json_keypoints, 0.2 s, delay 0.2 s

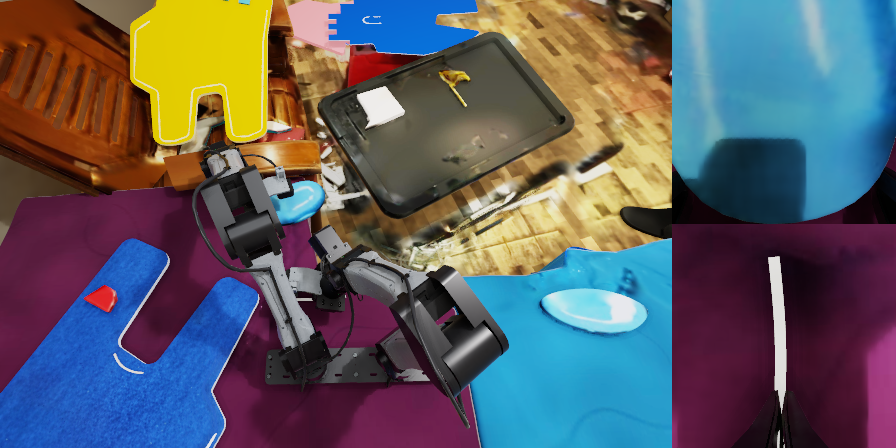R 151 83 14, 0 42 -91, 100 -2 -2, 4. L 396 210 14, 12 -32 -94, -94 -34 0, 97. Camera -104 29 838, 48 1 -88, -2 -100 -2
{"right": {"points": [151.3, 33.4, 123.3, 138.5, 83.7, 14.4, 163.0, 83.2, 14.0]}, "left": {"points": [381.6, 248.9, 126.8, 340.8, 189.9, 14.1, 451.1, 230.2, 14.2]}}

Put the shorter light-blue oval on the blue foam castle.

{"right": {"points": [151.2, 33.4, 123.3, 123.8, 84.0, 14.6, 177.7, 82.8, 13.8]}, "left": {"points": [381.1, 246.8, 123.7, 346.0, 189.9, 11.6, 442.9, 224.5, 10.9]}}
